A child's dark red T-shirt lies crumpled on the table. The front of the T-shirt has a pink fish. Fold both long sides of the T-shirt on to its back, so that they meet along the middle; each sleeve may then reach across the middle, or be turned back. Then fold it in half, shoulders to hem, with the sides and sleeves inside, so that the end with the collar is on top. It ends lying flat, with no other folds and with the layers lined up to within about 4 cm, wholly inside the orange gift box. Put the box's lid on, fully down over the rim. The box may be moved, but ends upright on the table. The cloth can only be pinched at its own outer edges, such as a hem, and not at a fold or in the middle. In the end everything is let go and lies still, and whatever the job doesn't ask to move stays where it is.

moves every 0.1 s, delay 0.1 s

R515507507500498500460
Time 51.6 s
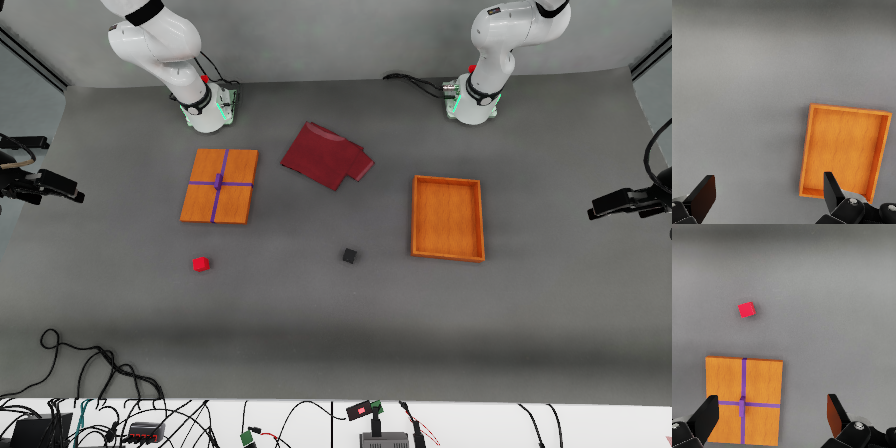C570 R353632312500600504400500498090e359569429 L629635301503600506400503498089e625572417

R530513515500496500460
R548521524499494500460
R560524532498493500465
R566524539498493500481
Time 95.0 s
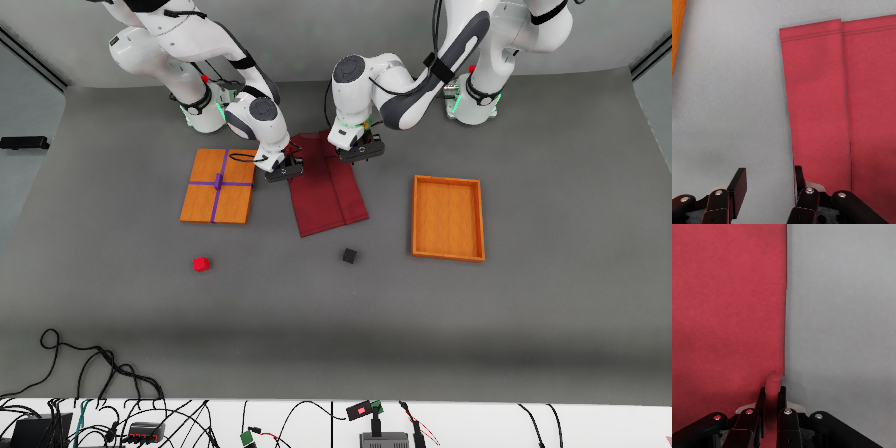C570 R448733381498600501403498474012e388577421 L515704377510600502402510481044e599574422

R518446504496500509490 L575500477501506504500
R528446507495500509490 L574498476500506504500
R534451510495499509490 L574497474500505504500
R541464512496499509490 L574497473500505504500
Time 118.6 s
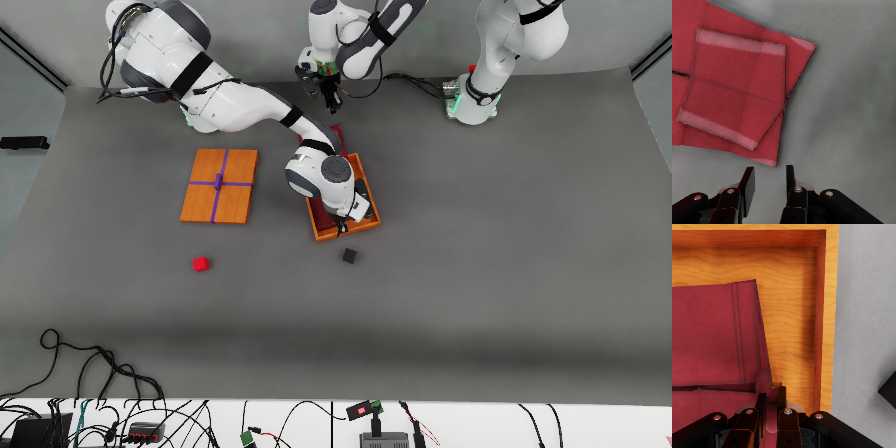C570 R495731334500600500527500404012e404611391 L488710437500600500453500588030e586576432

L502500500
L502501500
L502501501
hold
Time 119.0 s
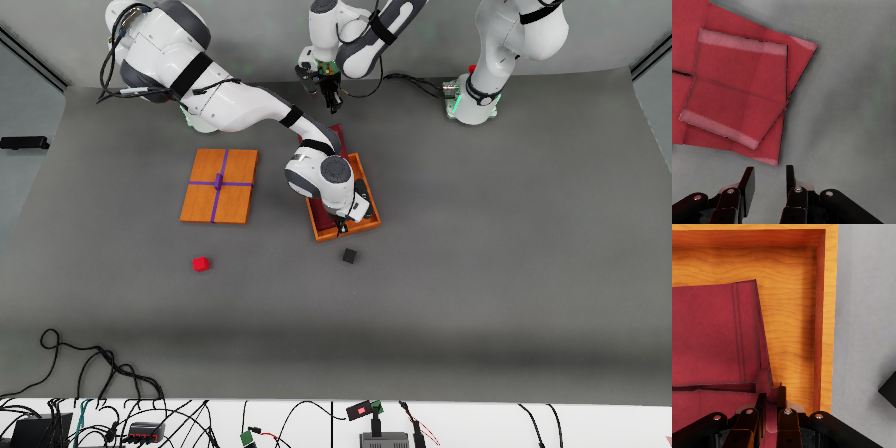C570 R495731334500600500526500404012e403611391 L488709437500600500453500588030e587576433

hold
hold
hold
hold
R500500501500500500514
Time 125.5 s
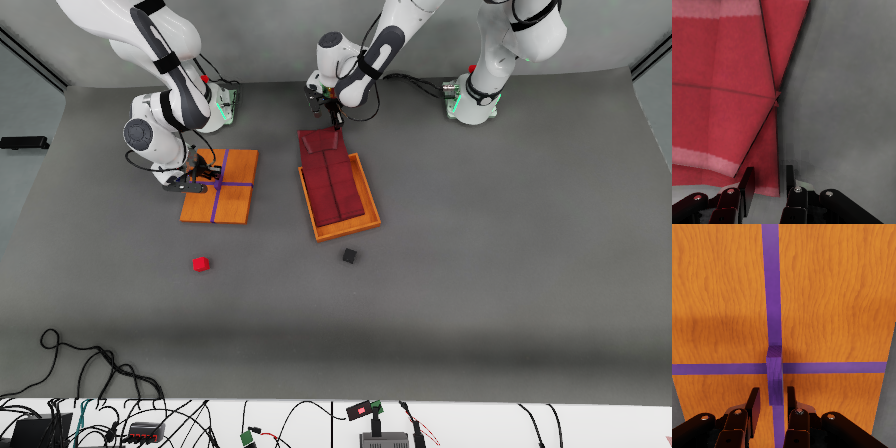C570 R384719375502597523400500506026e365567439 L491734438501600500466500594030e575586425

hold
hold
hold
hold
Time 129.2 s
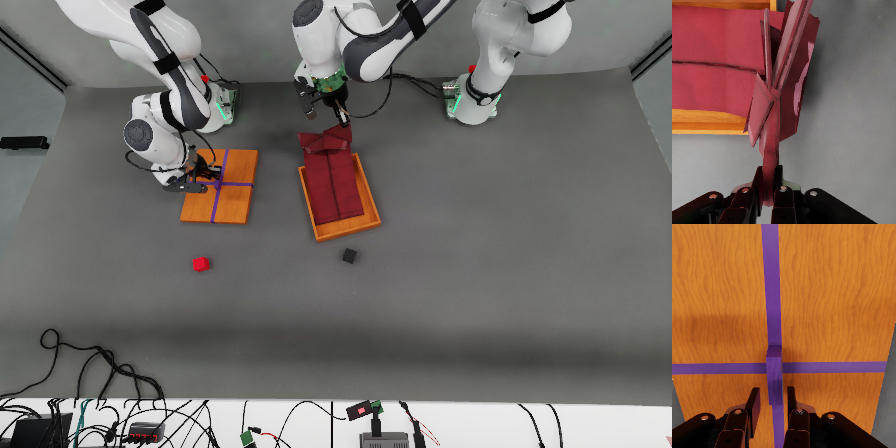C570 R384719375502597523400500506026e365567439 L501683397520598505472500596012e595574427

L516501437506505500490
L515516438507505500490
L511530443509504501490
L507539445510503501490
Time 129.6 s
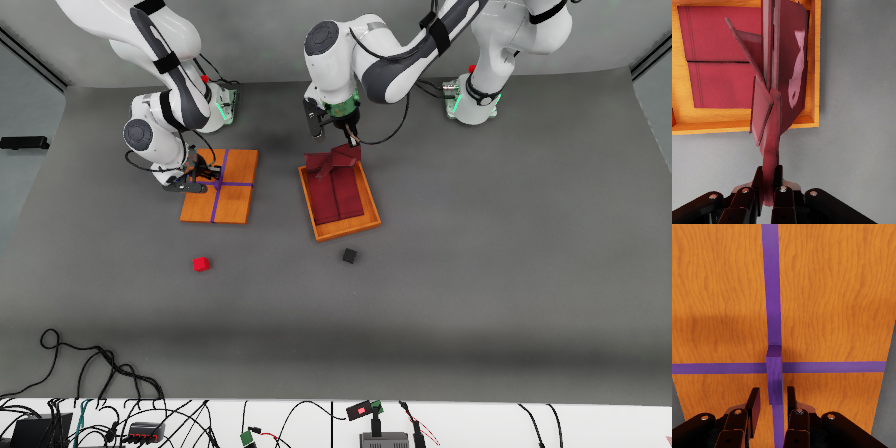C570 R384719375502597523400500506026e365567439 L508682378519598509477496597012e596575422

L503544449510503502490
L501546451510502503490
L500547454510502503490
L500547455509502503490
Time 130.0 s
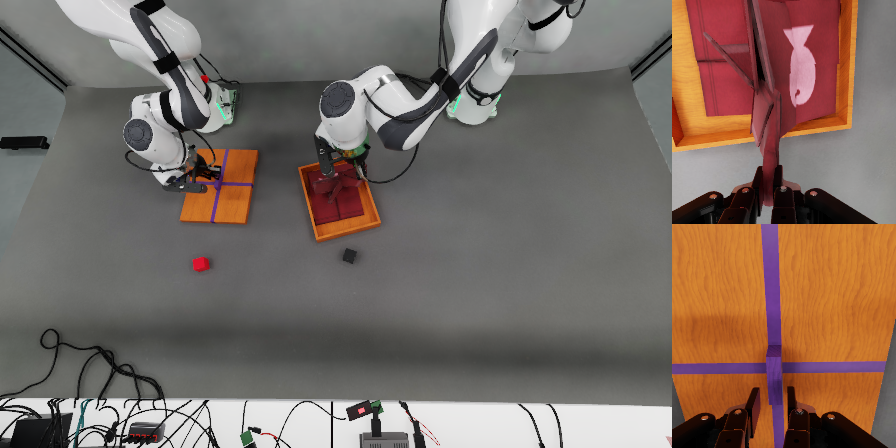C570 R384719375502597523400500506026e365567439 L513695364517597519480485597012e595582410

L499545458509502503490
L499544460509502503490
L498540465508503503490
L497536470507503503490
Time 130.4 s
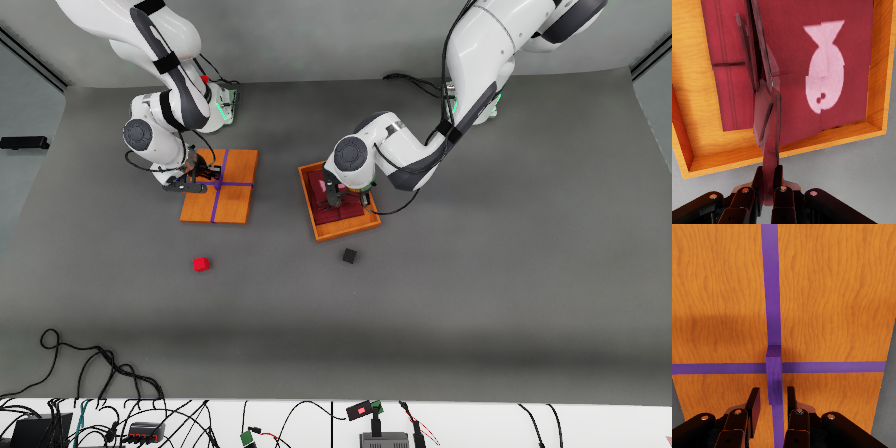C570 R384719375502597523400500506026e365567439 L515709353513595528482475595012e594591398

L496524479505502502490
L495513487503501500490
L496504493
L497501497
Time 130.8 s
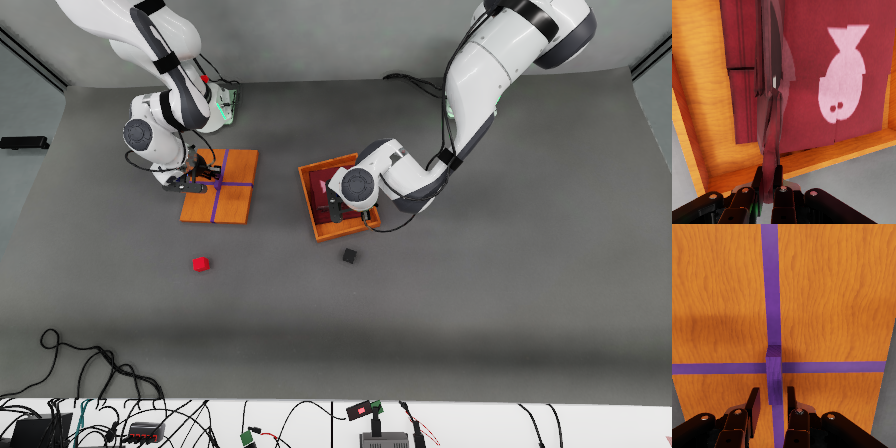C570 R384719375502597523400500506026e365567439 L515716347510594532485469594012e593598392

L498501499
hold
L498502499
L498502498
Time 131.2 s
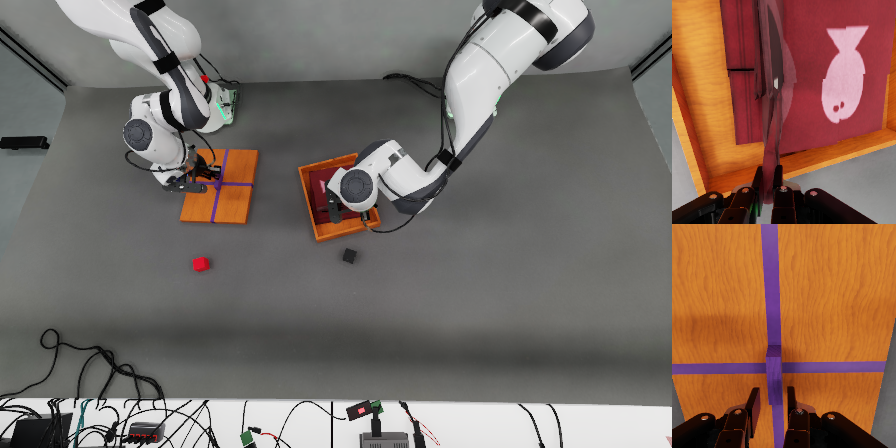C570 R384719375502597523400500506026e365567439 L514715347511594533485469594012e593599392

L500502497
L501502497
L502501498
L502501499
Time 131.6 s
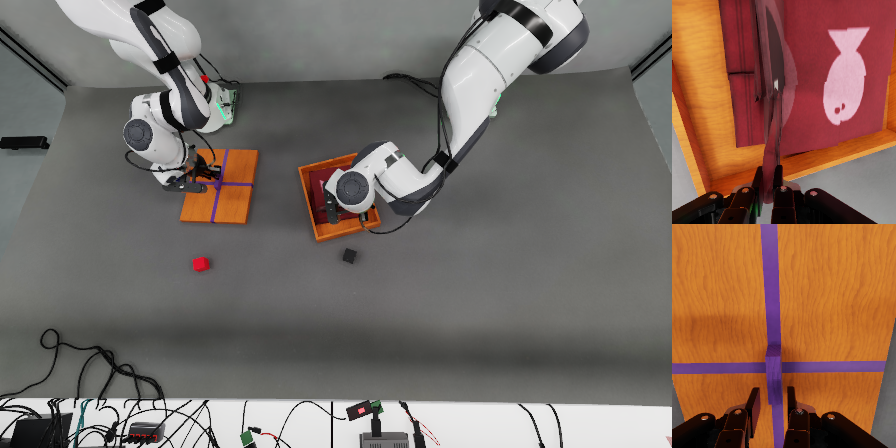C570 R384719375502597523400500506026e365567439 L514716346512593533485468594012e591600391

hold
hold
hold
hold
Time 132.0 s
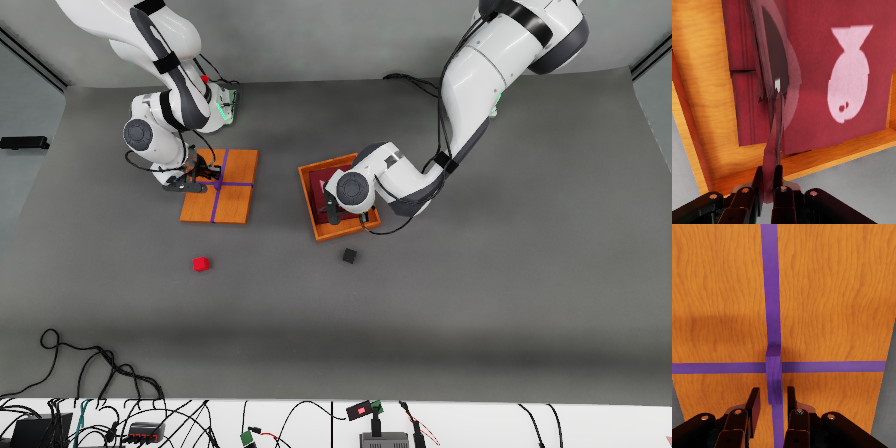C570 R384719375502597523400500506026e365567439 L514716346512594533485469594012e591601391

hold
hold
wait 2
R500500500500500500518 L501500501500500500519
R500500500500500500518 L501500501500500500519
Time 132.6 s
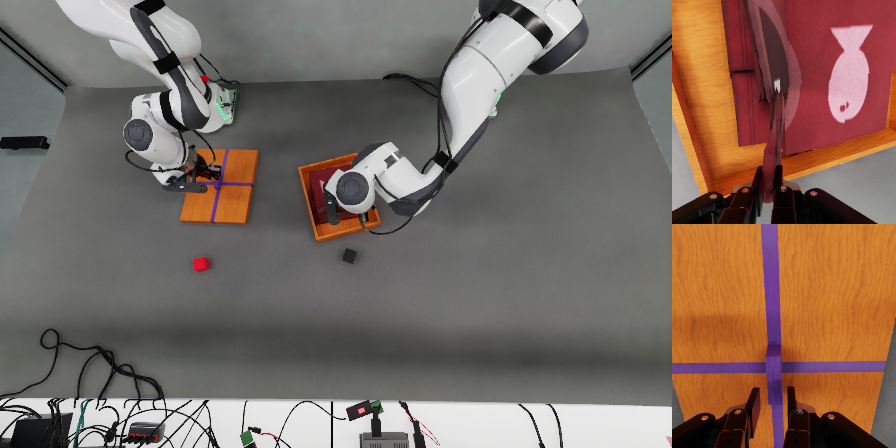C570 R384719375502597523400500506027e365567439 L514716346512594533485469594012e591601391

R500500500500500500517 L501500501500500500519
L500500501500500500509
hold
hold
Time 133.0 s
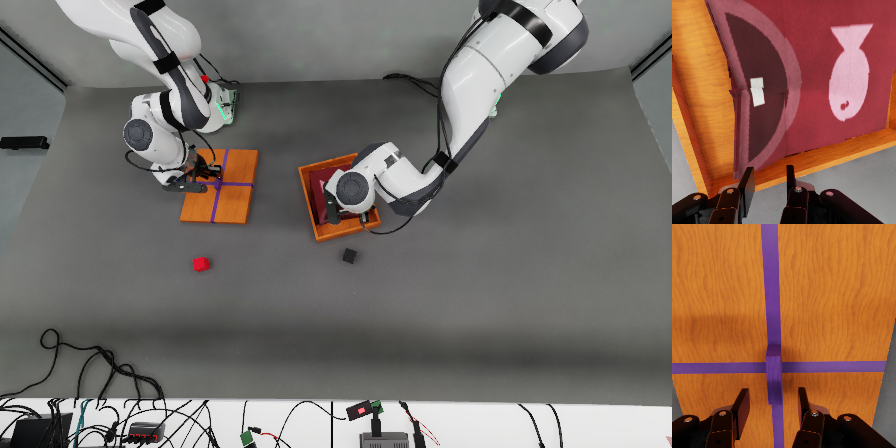C570 R384719375502597523400500506045e365567439 L514716346512593533485469594031e591601391

hold
hold
hold
hold
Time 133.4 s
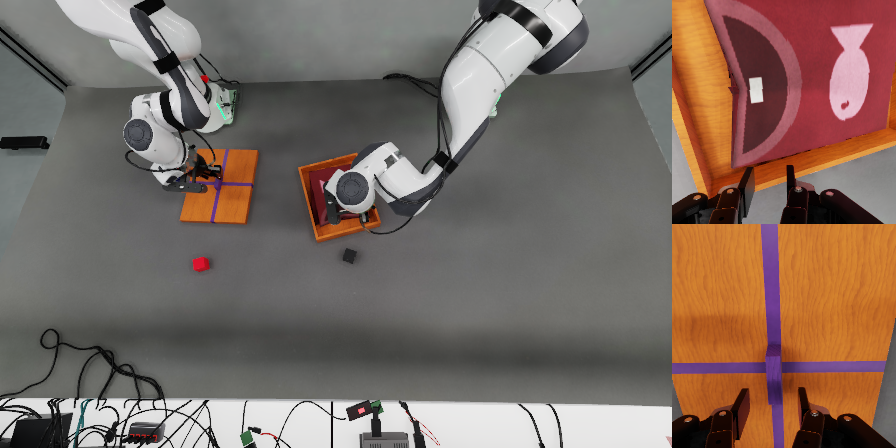C570 R384719375502597523400500506045e365567439 L514716346512593533485469594031e591601391

hold
R500504500
R500508500
R500512500 L503482500
R500515499 L507465500
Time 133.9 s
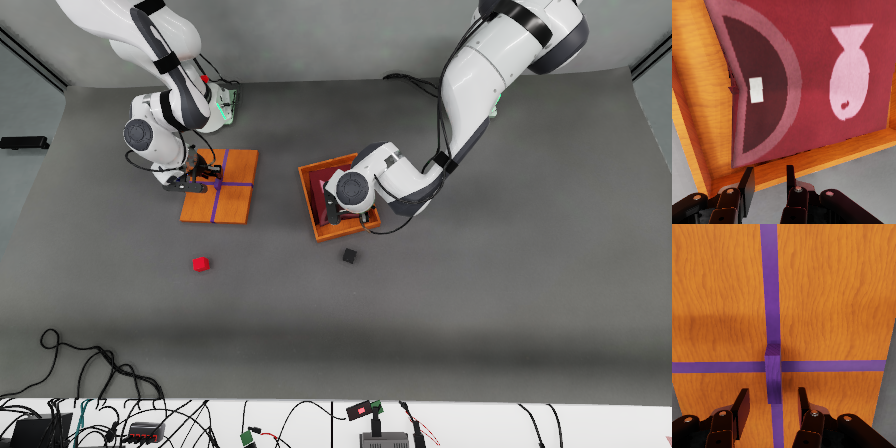C570 R384719375502597523400500506045e365567439 L514716346512593533485469594031e592600391

R501518498 L520449504496501506500
R501520497 L533438509494502511500
R502522497 L548442518491503517500
R502523497 L560452525490504521500
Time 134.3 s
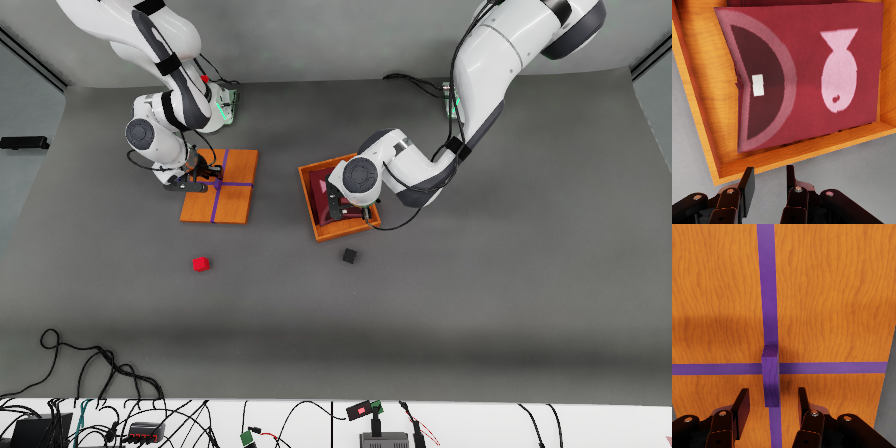C570 R384721376501598522400500506045e365567438 L516705345507596529488472595031e597592397

R502524497 L568463530488504522500
R502524497 L571470531486503521500
R502520497 L570473530484502520500
R502516497 L568472527482502519500
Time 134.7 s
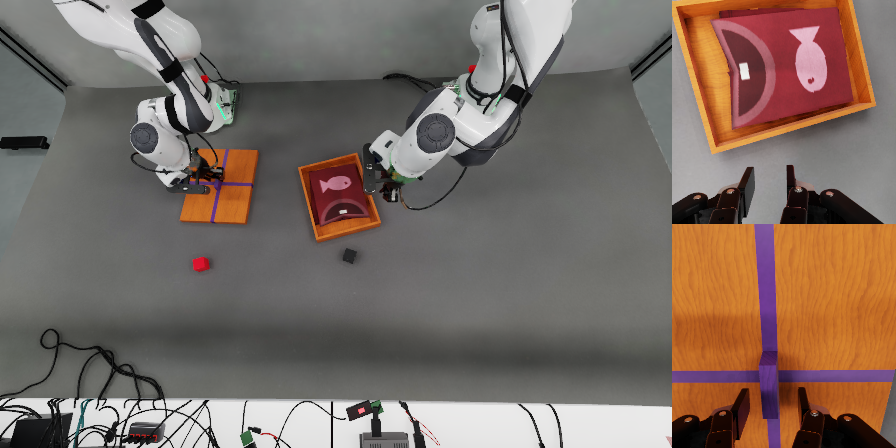C570 R383725376501598522400500506045e365568434 L530693351484597520498479598031e610573418

R502513496 L562472523482502518500
R502510495 L557472519482501516500
R502509496 L540478511486500511500
R502506496 L523484505490500507500
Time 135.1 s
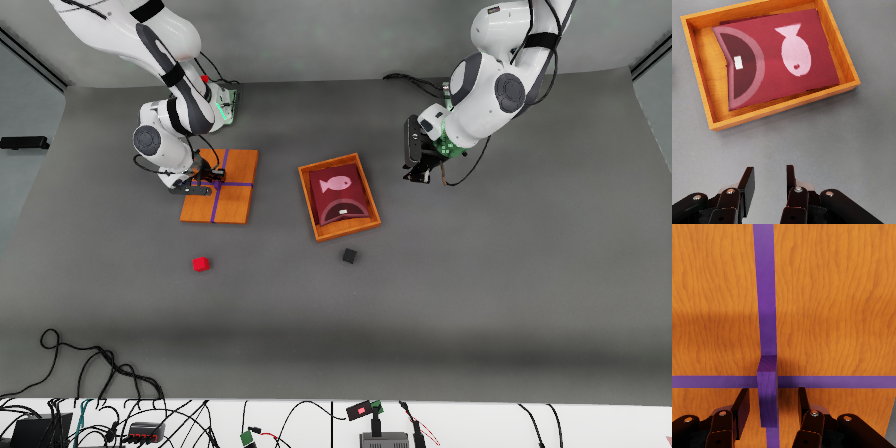C570 R383727376501597522400500505045e365569431 L547687358467594508504493600031e612566445

R502504496 L506488501494500504500
R501501497 L496492498497500504500
L494493497498499505500
L495493496498499505500
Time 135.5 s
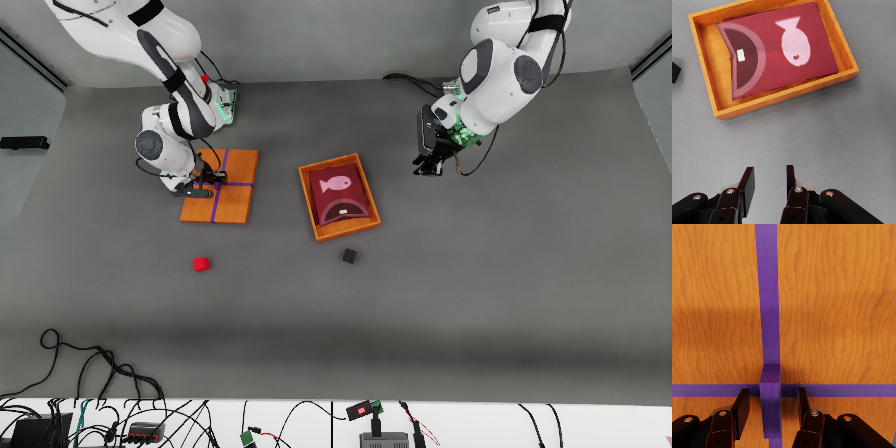C570 R384729375502597523400501506045e365569428 L551685359466594503504498600031e612566455

R499498501 L496494497498500504500
R499498501 L498496499
R499498501 L499498500
R499498501
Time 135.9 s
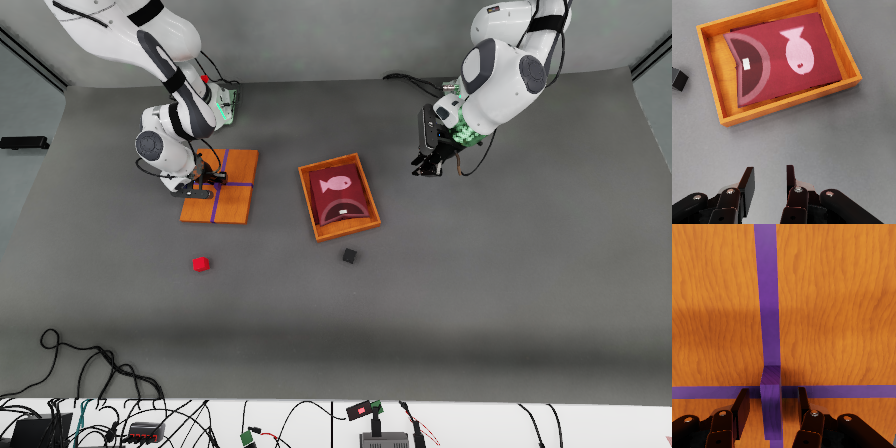C570 R384729375502597523400500506045e365570427 L550684358463593502504500600031e612566455

R499498501
R500498501 L501499501
R500498501 L502499501
R500498501 L501499501
R500498501
